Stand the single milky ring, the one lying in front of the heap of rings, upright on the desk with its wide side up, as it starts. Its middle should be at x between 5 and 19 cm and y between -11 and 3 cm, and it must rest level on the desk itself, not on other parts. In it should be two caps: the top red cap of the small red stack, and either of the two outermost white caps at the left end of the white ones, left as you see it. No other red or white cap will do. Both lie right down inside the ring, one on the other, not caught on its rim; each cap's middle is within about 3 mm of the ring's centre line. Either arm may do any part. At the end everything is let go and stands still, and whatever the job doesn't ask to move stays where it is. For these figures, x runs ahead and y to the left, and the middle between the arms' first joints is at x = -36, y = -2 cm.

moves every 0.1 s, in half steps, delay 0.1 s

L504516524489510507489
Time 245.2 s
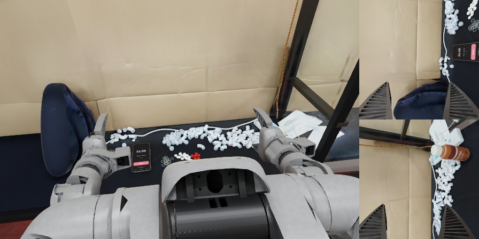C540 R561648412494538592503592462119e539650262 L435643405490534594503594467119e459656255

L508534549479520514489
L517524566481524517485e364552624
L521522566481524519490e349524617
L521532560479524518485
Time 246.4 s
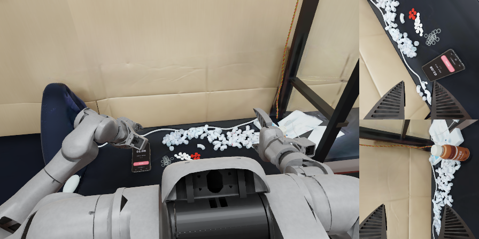C540 R561648412494538592503592462119e539650262 L456676429513579560450557435053e389623316

L520510554485520519490
L526506554487520517489
L536508549485522517493
L542512547483522517500e546420612
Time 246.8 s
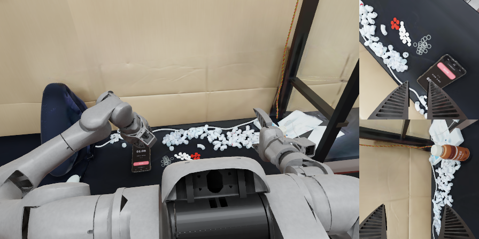C540 R561648412494538592503592462119e539650262 L463686434510590543433538437035e393609338

L544508550483522515500
L548504550483522515500
L556520534481524515500e591440595
L538498531491514507500
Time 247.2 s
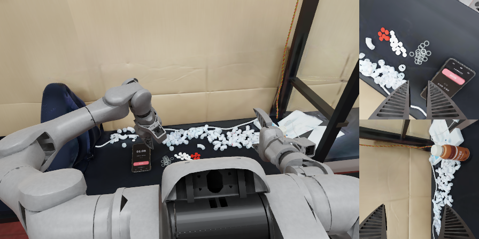C540 R561648412494538592503592462119e539650262 L473694440505596526419519445035e407598358

L534498527493512508500
L535522513485516509500
L539524509485516509500e585464549
L525506510494508506500e554460530
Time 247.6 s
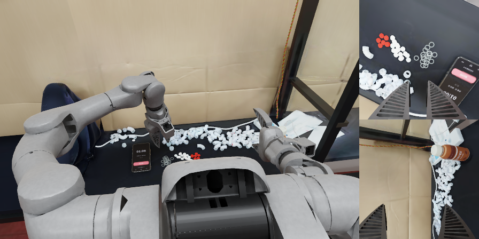C540 R561648412494538592503592462119e539650262 L478699442501599517413509451035e419592367

L523494518496506504500
L521504512494508504500
L522510504494508504500
L518510501494506504500e553472516
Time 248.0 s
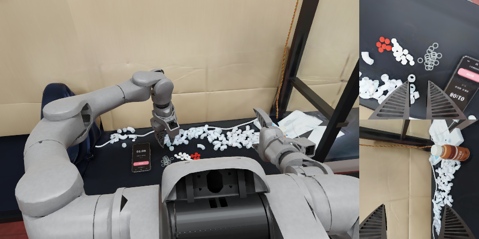C540 R561648412494538592503592462119e539650262 L481699444499599514411506455035e429588371

L514508501494506504500e551466514
L513490515
L513496509498504502500
L512506501496504502500e544484507
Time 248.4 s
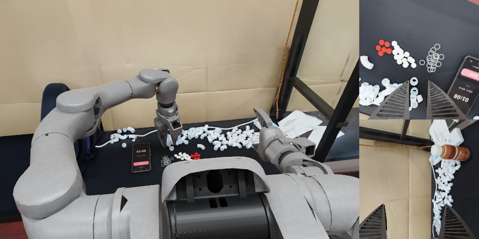C540 R561648412494538592503592462119e539650262 L483701444497599511410502457035e437585374

L512506499496504502500e548480506
L511494509
L510494507
L504498500
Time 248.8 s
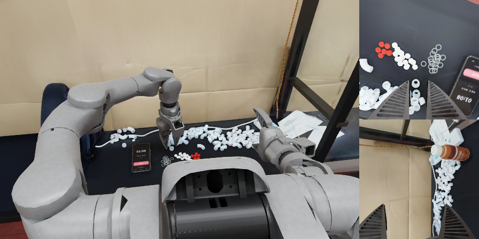C540 R561648412494538592503592462119e539650262 L485702444496599509409500459035e443583374

hold
hold
hold
hold
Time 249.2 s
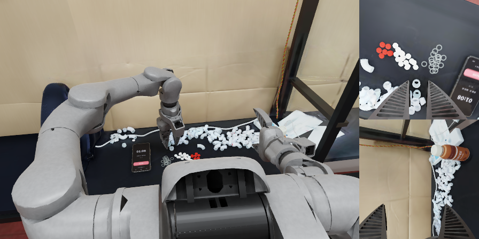C540 R561648412494538592503592462119e539650262 L485702444496600509409500459035e443583374

L500504502
L500508504
L502510504e530496502
L502512502e532494502
L505498512
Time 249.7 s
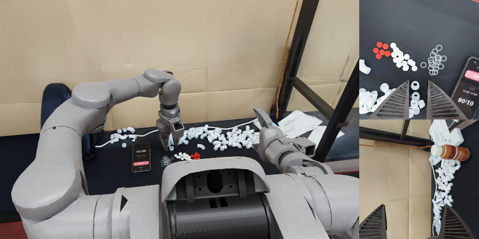C540 R561648412494538592503592462119e539650262 L484704445496600509409500459035e446583375

L503502510
L502508504
L502512500
L500514500e528502500
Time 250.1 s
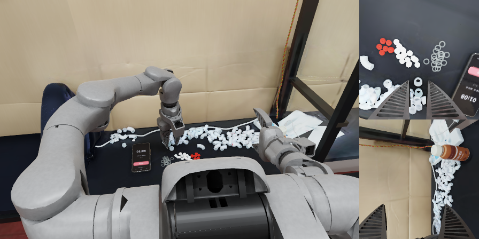C540 R561648412494538592503592462119e539650262 L485705446497600509409501459035e450582375

L500514502e532502500
L505500510
L504502506
L502508500
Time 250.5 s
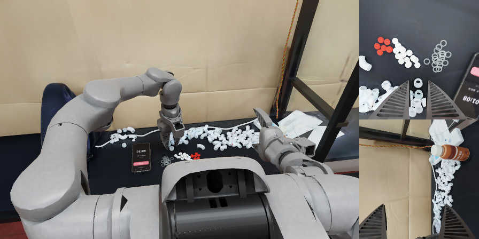C540 R561648412494538592503592462119e539650262 L485706448497599509409501459035e453583375

L500514498
L500516498e520512500
L498512498e520508500
L504504500
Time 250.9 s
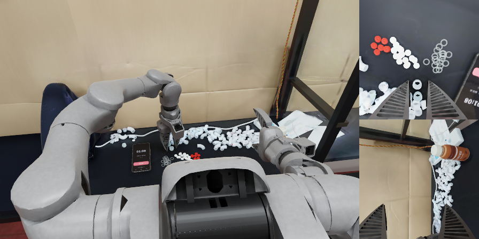C540 R561648412494538592503592462119e539650262 L485709447496600509409500459035e455584375

L504504502
L502506500
L500510498
L500510496
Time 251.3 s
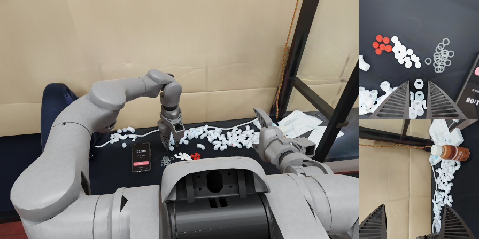C540 R561648412494538592503592462119e539650262 L485709448497600509409501459035e456584375

L498510496
L498508498e514508499
L498508498e516508499
L504500502
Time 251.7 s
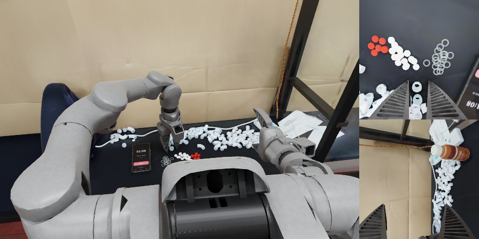C540 R561648412494538592503592462119e539650262 L484711447496600509409500459035e457585374

L504502500
L502504500
L500506500
L500506498
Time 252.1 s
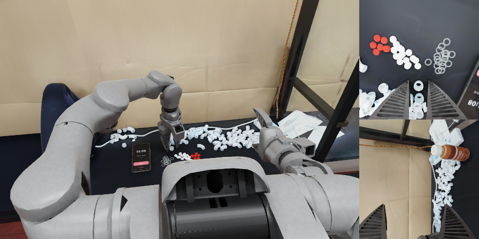C540 R561648412494538592503592462119e539650262 L485711448497599509409501459035e458585374

L500508496
L500510496
L500510496
L498508496
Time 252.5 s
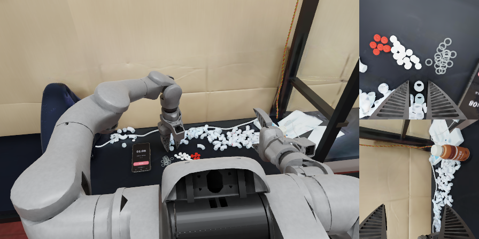C540 R561648412494538592503592462119e539650262 L485711448497600509409501459035e458585374

L498508498e514510499
L498508498e514510497
L500500500
hold
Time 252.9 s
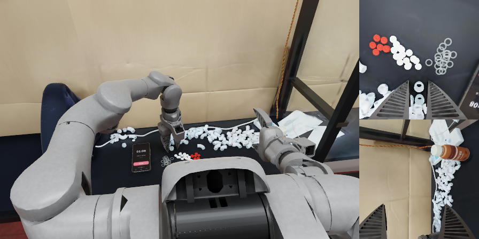C540 R561648412494538592503592462119e539650262 L485711448497600509409501459035e460585374

L500500498
L500498498
hold
hold
hold
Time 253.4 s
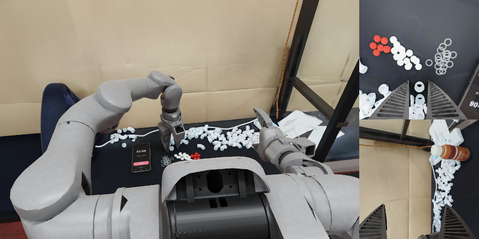C540 R561648412494538592503592462119e539650262 L485711447497600509409501459035e460585374

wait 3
L500498500
L500496500
L500498500500500500479
L500498500500500500479
L500500500500500500492
hold
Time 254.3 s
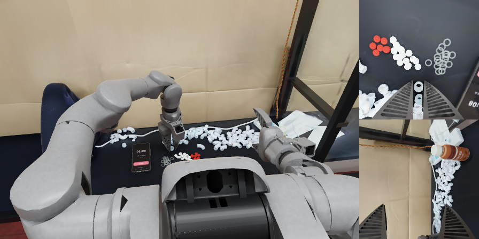C540 R561648412494538592503592462119e539650262 L485711447496600509409500459019e459584374

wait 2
L500490498500496500506
L500478498500494500500
L505476484500482500500
L513482467500470500500
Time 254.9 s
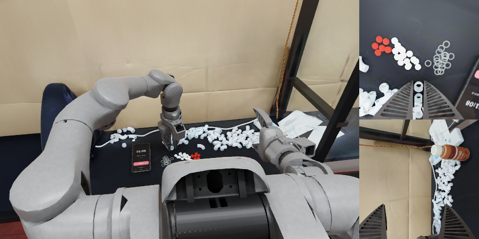C540 R561648412494538592503592462119e539650262 L486708446496600508412500453019e456581374

L516488453500464500500
L516492449502464500500
L514494449502466500500
L514494455500472500500
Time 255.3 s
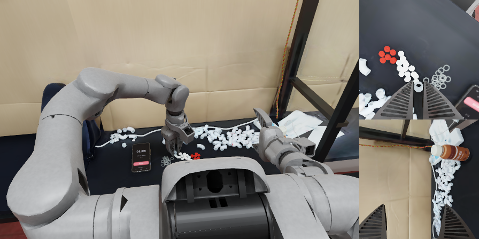C540 R561648412494538592503592462119e539650262 L489707435494600507427500432019e451574374

L511496467500480500500
L510502477500482500500
L510506481500482500500
L509508483502484500500
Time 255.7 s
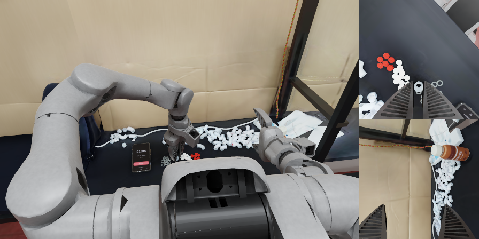C540 R561648412494538592503592462119e539650262 L491707429493600506438500422019e449571374

L509510483500488500500
L507510485500490500500
L505508490
L505508490498494500500
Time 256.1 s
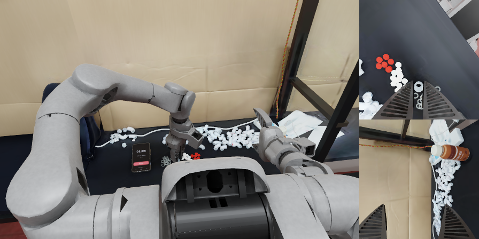C540 R561648412494538592503592462119e539650262 L491708427492599506444500417019e450572374

L507510490498490498500
L505512492500488500500
L502508494500494500500
L504508494
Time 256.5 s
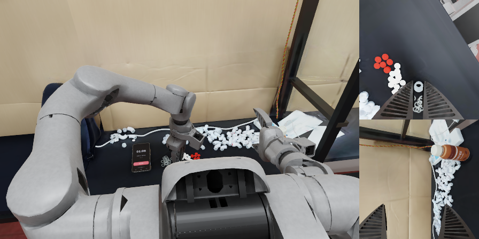C540 R561648412494538592503592462119e539650262 L492710426492600505449500414019e450573374

L504508496
L502506498
L502504498
L502504498
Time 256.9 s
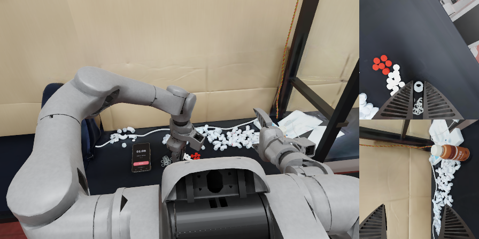C540 R561648412494538592503592462119e539650262 L492711425492600505449500414019e450573374

L502504498
hold
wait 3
L500500500500500500514
L500500500500500500512
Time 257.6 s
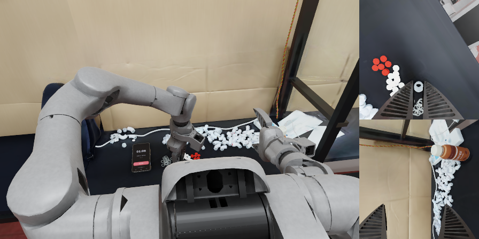C540 R561648412494538592503592462119e539650262 L492711425492600505449500414023e450573374

L500500500500500500506
hold
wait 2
L500480500
L500460500
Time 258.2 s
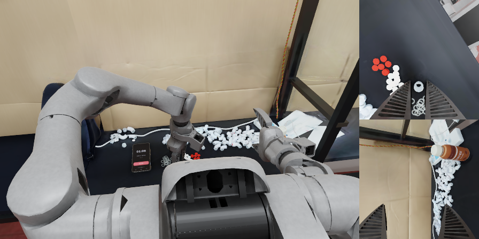C540 R561648412494538592503592462119e539650262 L492710425492600505449500414029e451573374

L519466517498498496500
L534484533
L543498535498500496493
L546502528496502496493
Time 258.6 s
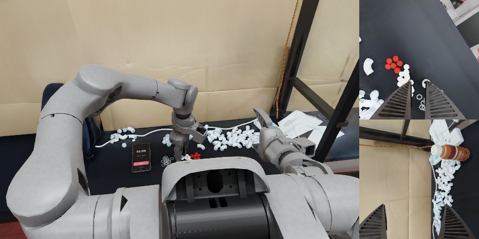C540 R561648412494538592503592462119e539650262 L499706431495600503449500414024e455573374

L534502523
L527508518498500498500
L521512516498500496500
L517512513
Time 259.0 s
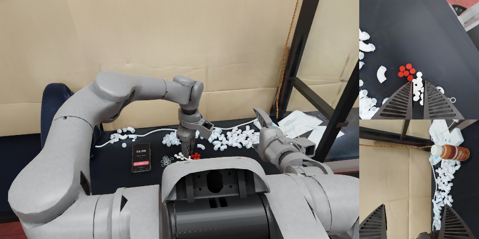C540 R561648412494538592503592462119e539650262 L504707434498600502450500414022e461578374

L511510511
L511508509
L508506507498502500500
L506506504
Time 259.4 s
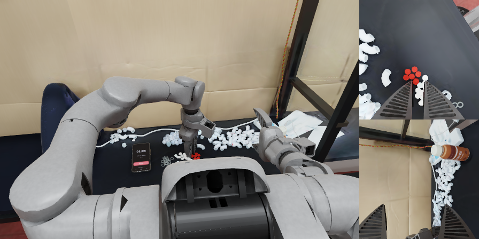C540 R561648412494538592503592462119e539650262 L506708436499600501449500414022e464581373

L504508504e520502496
L504510504500500498500e518502495
L508500507
L504498504
